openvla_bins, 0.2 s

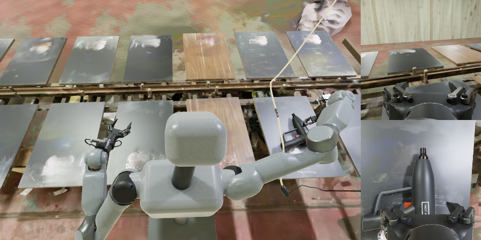R 802 31 1193, 11 41 91, 98 -20 -3, 89. L -334 7 1143, 25 -66 71, 97 22 -13, 89. Camera 1171, 0 -53 -85

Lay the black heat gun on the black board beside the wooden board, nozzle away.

128 128 128 128 128 128 255 128 128 128 128 128 128 255
